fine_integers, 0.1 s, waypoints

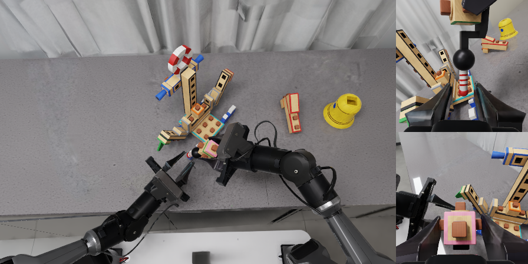R 248 -27 233, 38 78 -50, 90 -44 0, 54. L 256 34 147, 76 -64 -12, -61 -63 -48, 30. Camera -6 -8 888, 42 1 -91, -2 -100 -2
24845,-2741,23295,-19856,-12365,-11485,5356,25579,3381,14748,18635,-12821,19884,2980

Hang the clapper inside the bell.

24787,-2758,23256,-19819,-12292,-11504,1282,26480,2335,14837,18774,-12706,19789,2968
